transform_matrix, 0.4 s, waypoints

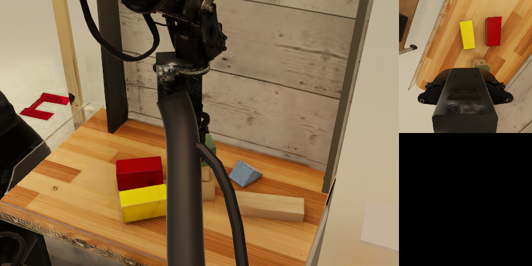R 268 -54 114, 0 0 -100, 89 45 0, 42. Camera -144 -227 453, 75 30 -59, 37 -93 0
matrix: -0.447 0.894 -0.005 0.268 0.894 0.447 0.001 -0.054 0.003 -0.004 -1.000 0.114; gripper: 0.042

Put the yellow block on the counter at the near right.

matrix: -0.588 0.809 -0.003 0.245 0.809 0.588 0.011 0.007 0.010 0.004 -1.000 0.063
